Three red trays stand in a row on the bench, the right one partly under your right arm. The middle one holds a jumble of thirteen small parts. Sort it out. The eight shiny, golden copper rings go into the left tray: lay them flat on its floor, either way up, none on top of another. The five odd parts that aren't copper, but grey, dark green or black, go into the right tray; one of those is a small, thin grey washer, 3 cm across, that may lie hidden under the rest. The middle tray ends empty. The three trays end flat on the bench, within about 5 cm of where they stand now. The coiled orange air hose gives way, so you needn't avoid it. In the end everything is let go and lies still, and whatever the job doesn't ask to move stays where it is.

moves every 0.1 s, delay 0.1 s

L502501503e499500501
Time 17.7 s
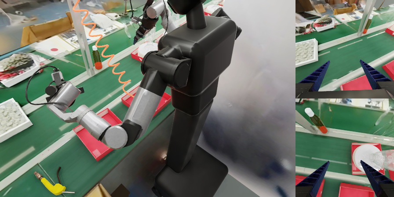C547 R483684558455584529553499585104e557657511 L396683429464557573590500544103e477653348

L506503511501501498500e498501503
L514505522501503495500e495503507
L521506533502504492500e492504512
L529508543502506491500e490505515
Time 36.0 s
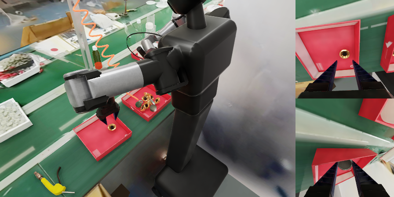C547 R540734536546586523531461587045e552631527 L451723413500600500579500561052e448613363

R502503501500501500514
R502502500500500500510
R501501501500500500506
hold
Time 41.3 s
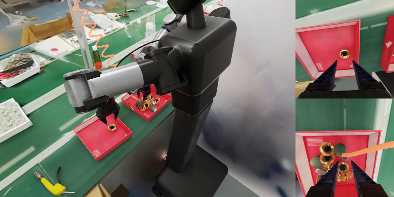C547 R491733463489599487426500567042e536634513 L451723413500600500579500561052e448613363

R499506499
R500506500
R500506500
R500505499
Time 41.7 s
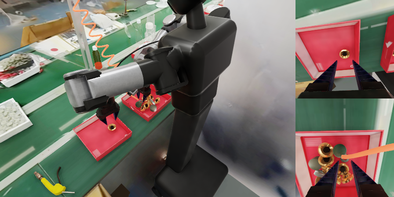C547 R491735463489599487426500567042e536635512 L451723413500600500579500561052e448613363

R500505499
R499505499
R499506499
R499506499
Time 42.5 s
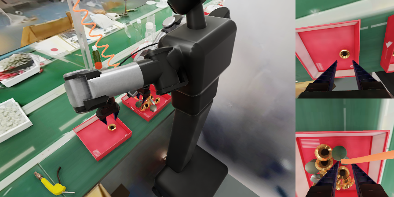C547 R490738463489599487426500567037e536637510 L451723413500600500579500561052e448613363

R500501499500500500479
R500501500500500500488
R500501500500500500491
R500501500500500500491
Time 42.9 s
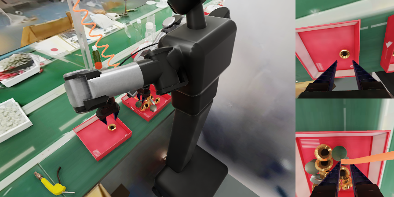C547 R490738463489599487426500567030e536636511 L451723413500600500579500561052e448613363

R500501500500500500491
hold
R500488500
R500476500
R498469499
R498469498
R499482499
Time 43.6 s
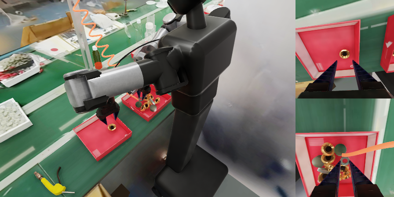C547 R491727463489599488426500567030e536632513 L451723413500600500579500561052e448613363

R498493499
hold
hold
R506494507
R512490514500500499490
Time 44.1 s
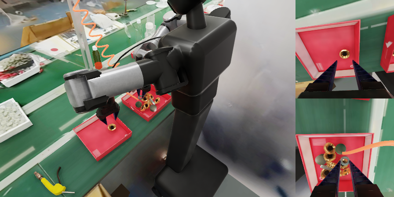C547 R492726464489599487426500567030e537629516 L451723413500600500579500561052e448613363

R523482529502500494490
R532476540503499489490
R535475548504499487490
R536477548504500486490
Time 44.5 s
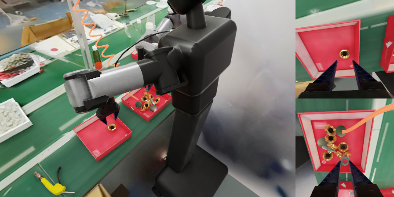C547 R505718479504600491426509566030e543622523 L451723413500600500579500561052e448613363

R537481549504500485490
R538484550504500484490
R539492553505500484490
R540498554505500484490
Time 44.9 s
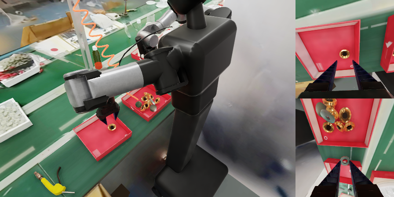C547 R521712500527596497428522566030e549617529 L451723413500600500579500561052e448613363

R539513550505500485490
R537527546504501487490
R528542533502501492490
R518552522501501496490
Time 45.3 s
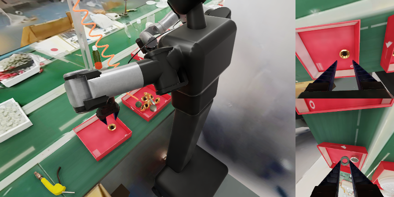C547 R535722519543590502433531567030e552621530 L451723413500600500579500561052e448613363

R510542509
R505528504
R500514501
R502506500
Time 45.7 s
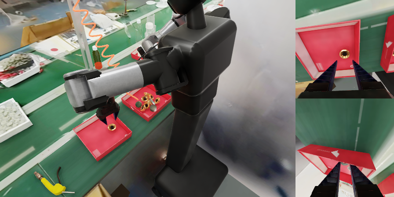C547 R538735521545589502433532567030e552629528 L451723413500600500579500561052e448613363

R500502501501500500514
R500502500501500500510
R500501500500500500506e504505500
Re504505501
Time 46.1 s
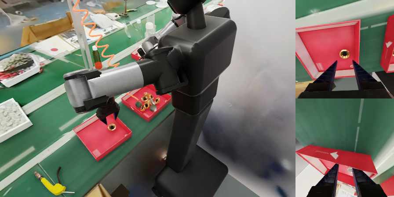C547 R538735521545589503433531567039e552631527 L451723413500600500579500561052e448613363

hold
hold
hold
R499489499
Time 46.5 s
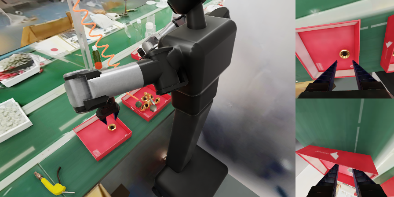C547 R538735521545589502434532568039e553630528 L451723413500600500579500561052e448613363

R499478497
R491466478501505503500
R485460462502509505500
R479467448502515508513
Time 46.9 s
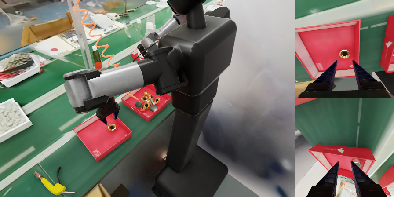C547 R534722511541591500442526577042e552625529 L451723413500600500579500561052e448613363

R477476442504522511513
R477485438505524512507
R477491437505524512500
R477497437504525512500
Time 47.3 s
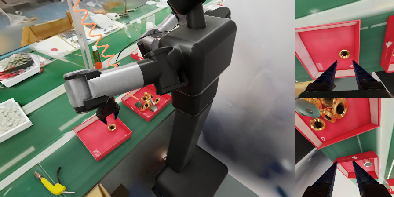C547 R526716489526596496469512594051e548623527 L451723413500600500579500561052e448613363

R477501437505526513500
R478507438505525513500
R478511437504523512500
R482522443503519509500
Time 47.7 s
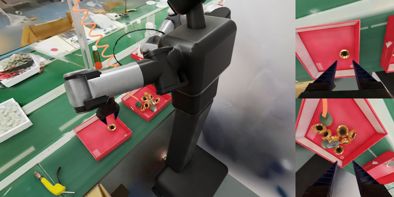C547 R514720460504600498511501599051e538630516 L451723413500600500579500561052e448613363

R484530448503515506500
R491530469502508503500
R496526486
R499515497
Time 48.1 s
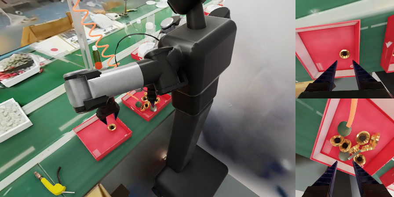C547 R511731450500600500521500598051e533637506 L451723413500600500579500561052e448613363

R500504497
R499501497
R500501498
R500501498
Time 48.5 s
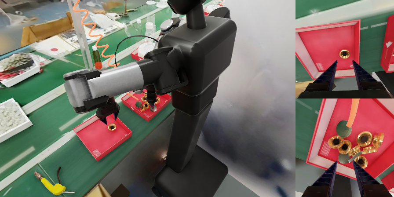C547 R511731450500600501521499598052e532638504 L451723413500600500579500561052e448613363

R500501497
R500501497
R499501498
R500500497499490500500
R500500497499480500500
R499502497500487501500
R497504497500497501500
R500500500500500500500
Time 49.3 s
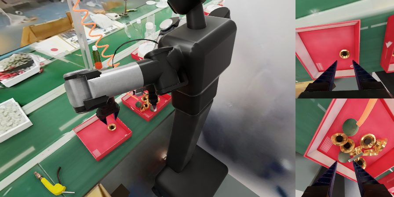C547 R512732449501600501503499600053e532637504 L451723413500600500579500561052e448613363

hold
hold
hold
hold
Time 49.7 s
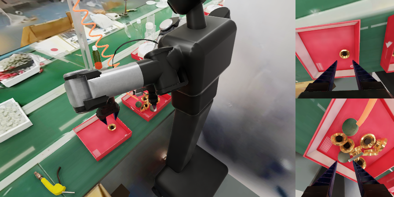C547 R512732450501600501504499600053e532637504 L451723413500600500579500561052e448613363

R500496499
R500492499
R499488498
R499486498
R499491499
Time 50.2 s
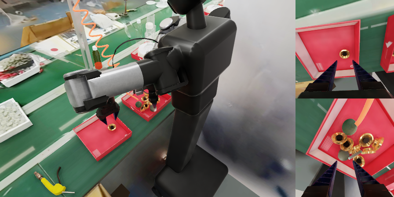C547 R512728450501600501504499600053e531636504 L451723413500600500579500561052e448613363

R499497499
R499499499
R499499498
R499499498
R499499499
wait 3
R500500502501495500500
R499499505502490501500
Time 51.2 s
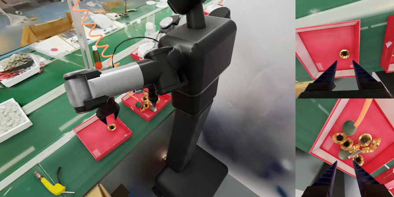C547 R512727450501600501501499600053e531634505 L451723413500600500579500561052e448613363

R497499510504478502500
R497500513505468502500
R497500513506465502511
R497500513506465502511
